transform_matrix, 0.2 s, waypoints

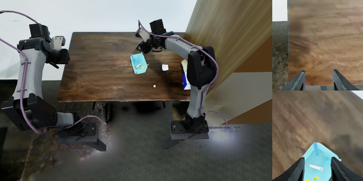R 461 -45 182, 43 58 -69, 78 -62 -4, 33. L 309 347 260, 49 -3 -87, -2 -100 2, 34. Camera -197 1 867, 46 -2 -89, -3 -100 1
right matrix: 0.449 0.783 0.430 0.461 0.524 -0.621 0.584 -0.045 0.724 -0.037 -0.689 0.182; gripper: 0.033
left matrix: 0.869 -0.016 0.494 0.309 -0.004 -1.000 -0.025 0.347 0.495 0.020 -0.869 0.260; gripper: 0.034

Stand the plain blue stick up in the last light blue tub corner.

right matrix: 0.689 0.526 0.499 0.423 0.374 -0.847 0.377 -0.128 0.621 -0.073 -0.780 0.228; gripper: 0.034
left matrix: 0.870 -0.019 0.492 0.308 -0.007 -1.000 -0.026 0.346 0.492 0.019 -0.870 0.260
